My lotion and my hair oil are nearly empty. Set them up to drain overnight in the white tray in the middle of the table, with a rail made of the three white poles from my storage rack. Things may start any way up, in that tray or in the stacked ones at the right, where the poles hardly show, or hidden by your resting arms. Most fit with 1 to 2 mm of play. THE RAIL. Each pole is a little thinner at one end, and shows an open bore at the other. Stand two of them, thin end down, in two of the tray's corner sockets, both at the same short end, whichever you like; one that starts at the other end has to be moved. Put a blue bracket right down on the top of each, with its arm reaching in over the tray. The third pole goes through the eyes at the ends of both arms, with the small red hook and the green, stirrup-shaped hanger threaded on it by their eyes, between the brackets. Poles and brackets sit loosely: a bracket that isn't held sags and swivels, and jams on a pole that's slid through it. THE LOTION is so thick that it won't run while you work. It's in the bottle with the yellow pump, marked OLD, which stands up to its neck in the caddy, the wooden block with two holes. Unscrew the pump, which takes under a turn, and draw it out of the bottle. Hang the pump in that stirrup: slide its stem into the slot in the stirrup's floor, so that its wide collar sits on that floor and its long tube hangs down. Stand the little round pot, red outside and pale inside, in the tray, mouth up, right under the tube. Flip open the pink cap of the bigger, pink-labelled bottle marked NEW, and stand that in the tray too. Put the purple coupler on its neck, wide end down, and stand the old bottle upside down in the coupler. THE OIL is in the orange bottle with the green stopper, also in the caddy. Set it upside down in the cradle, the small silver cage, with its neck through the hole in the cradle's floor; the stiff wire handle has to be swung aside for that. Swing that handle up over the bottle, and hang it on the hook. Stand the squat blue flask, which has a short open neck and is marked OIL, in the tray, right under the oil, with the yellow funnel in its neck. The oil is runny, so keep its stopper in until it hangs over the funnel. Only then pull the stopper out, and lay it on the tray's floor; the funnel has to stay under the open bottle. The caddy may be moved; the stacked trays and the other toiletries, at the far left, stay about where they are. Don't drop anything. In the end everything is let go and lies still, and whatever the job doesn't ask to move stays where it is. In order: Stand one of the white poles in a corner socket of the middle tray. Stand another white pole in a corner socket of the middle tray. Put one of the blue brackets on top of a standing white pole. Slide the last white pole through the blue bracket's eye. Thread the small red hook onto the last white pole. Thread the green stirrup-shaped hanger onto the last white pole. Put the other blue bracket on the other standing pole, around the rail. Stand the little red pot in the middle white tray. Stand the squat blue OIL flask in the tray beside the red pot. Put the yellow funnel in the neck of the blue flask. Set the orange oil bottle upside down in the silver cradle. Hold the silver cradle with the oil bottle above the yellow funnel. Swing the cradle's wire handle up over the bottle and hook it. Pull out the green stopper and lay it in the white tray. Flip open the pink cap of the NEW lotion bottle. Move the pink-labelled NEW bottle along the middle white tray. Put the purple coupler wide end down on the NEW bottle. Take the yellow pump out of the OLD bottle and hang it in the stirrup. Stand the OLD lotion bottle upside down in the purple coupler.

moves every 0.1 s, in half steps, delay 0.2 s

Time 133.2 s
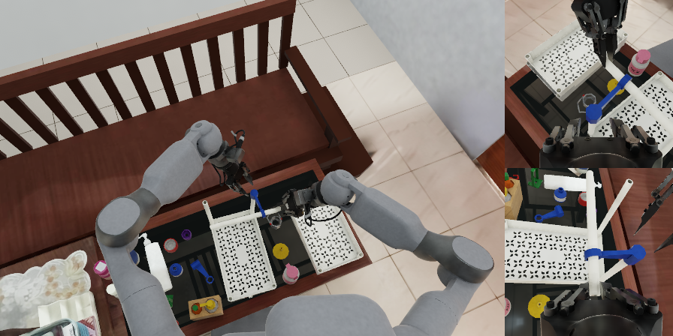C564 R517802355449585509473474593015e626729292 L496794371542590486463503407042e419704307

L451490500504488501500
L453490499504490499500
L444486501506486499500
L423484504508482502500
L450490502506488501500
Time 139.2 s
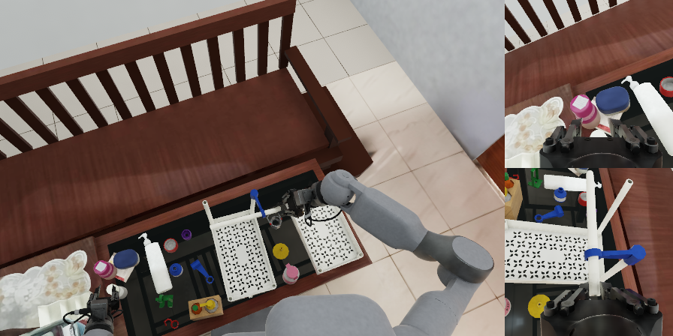C564 R517802355449585509473474593016e626729292 L378818297470573562595527514038e387694190

L553544461498482489500e480514540
L556542464497482489500
L559540469498482489500
L566540473499484487500
L544528480498490491500
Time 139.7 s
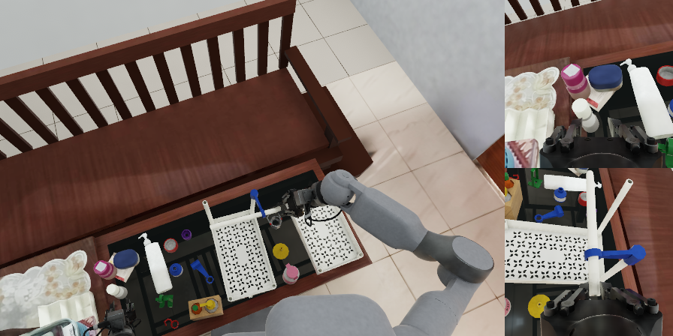C564 R517802355449585509473474593016e626729292 L388828287464575555592520532038e383698198

L544526482498490493500e479516569
L549534477498484491500
L564540474497486489500
L541526483498490491500e530562419
L543526484500488492500e545570400
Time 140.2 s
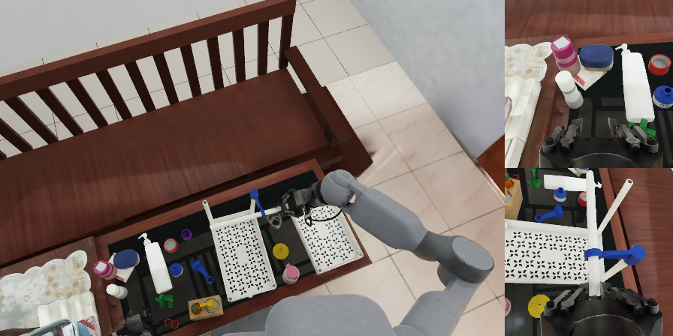C564 R517802355449585509473474593016e626729292 L399836281463579549589514544038e379706210

L546530480502482492500
L560540471499478487500
L539526485498488493500e556560429
L537526484499490494500e570560424
L543532475500482492500
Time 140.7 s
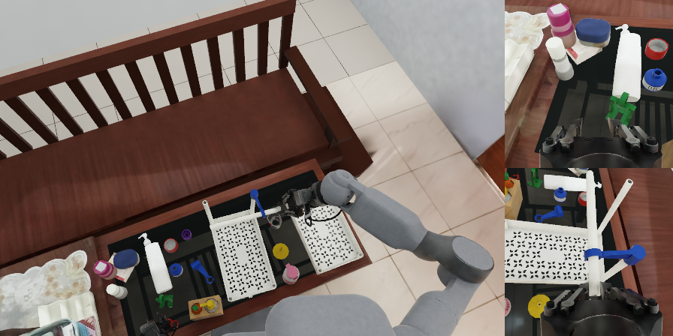C564 R517802355449585509473474593016e626729292 L413844276464582543583508555038e392725189

L552538471498480489500
L539526485499488494500e570548449
L530522485499490496500e579540445
L527524480499488494500
L525522483498490493500
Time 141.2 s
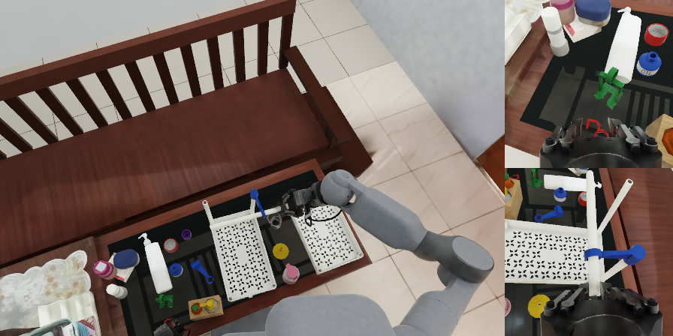C564 R517802355449585509473474593016e626729292 L421850271463584539576503564038e407737176

L521516489499492496500e564526464
L518512492499494498500e578524457
L514514485499492498500
L508510492
L512510493499496498500e555512476
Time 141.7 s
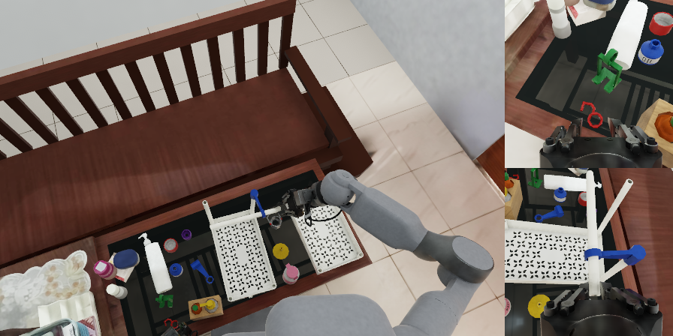C564 R517802355449585509473474593016e626729292 L427855268464586536571501570038e423744167

L514510491e571514470
L511510488499494498500
L504508491
L503506497e536504488
L502504499e532502487
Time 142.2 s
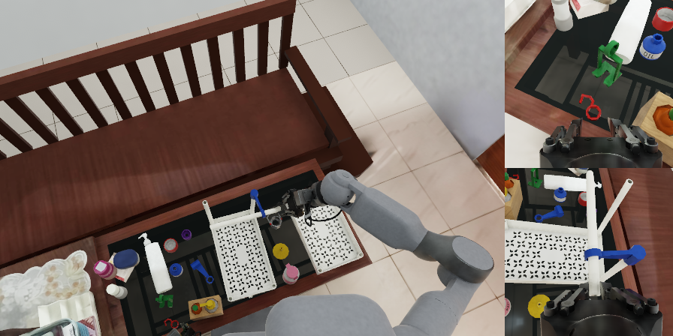C564 R517802355449585509473474593016e626729292 L429856266464587534569500572038e432746163

L501502494
L499502496
hold
hold
hold
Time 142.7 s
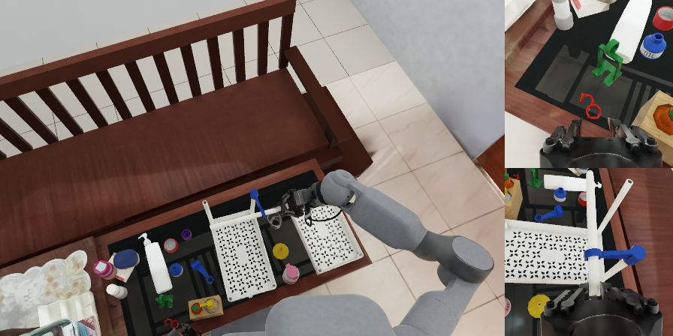C564 R517802355449585509473474593016e626729292 L430857266464587534569500572038e436747162

L493520504
L487536511
L485532513500498500500e532526506
L489524512e539522501
L489522510
L487520511
L491516510
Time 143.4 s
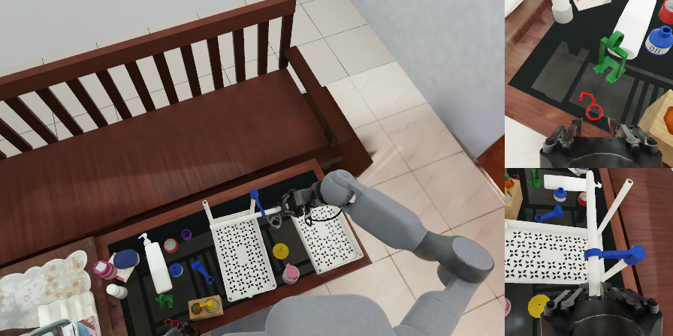C564 R517802355449585509473474593016e626729292 L427864268464587534569500573038e441751164

L494512507e516512504
L494512507e518510502
L492512506
L492512508
L496508507
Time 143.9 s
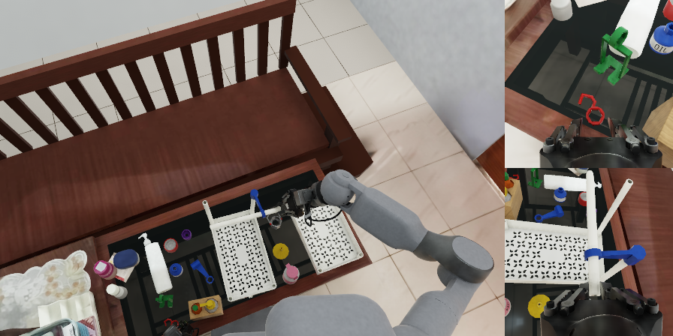C564 R517802355449585509473474593016e626729292 L426867269464587534569500573038e443754165

L497504505500498500462
L499500504500498500462
L499498504502500500474
L500500502502500500474
L500500502500500500474
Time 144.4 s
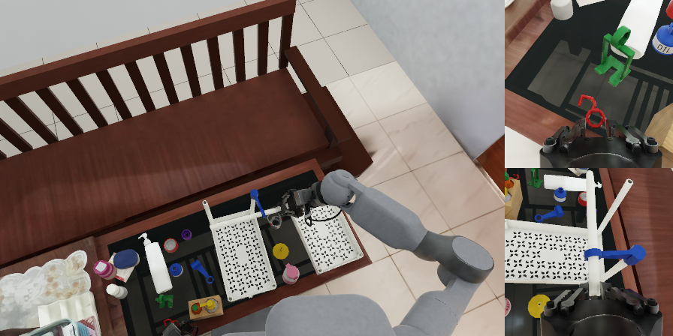C564 R517802355449585509473474593016e626729292 L425869270464587534568500573027e443755166

hold
hold
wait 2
L500468500501500496490
L498436500502498492490
L488422499502496482490
